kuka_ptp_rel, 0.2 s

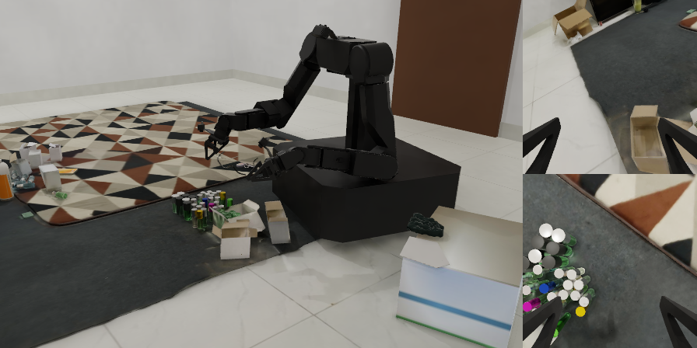R joints -19 28 31 -90 -33 -61 68, 445 -320 221, 36 -20 -91, -56 -83 -5, 99. L joints -4 -11 -6 105 -7 -4 -33, 444 212 297, 93 -3 -37, -15 -94 -31, 99. Camera 954 1681 879, -33 -88 -34, -94 35 0

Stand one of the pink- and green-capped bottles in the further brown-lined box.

R: PTP_REL {A1 -2.50, A2 2.14, A3 3.04, A4 1.48, A5 -4.82, A6 -6.72, A7 2.94}
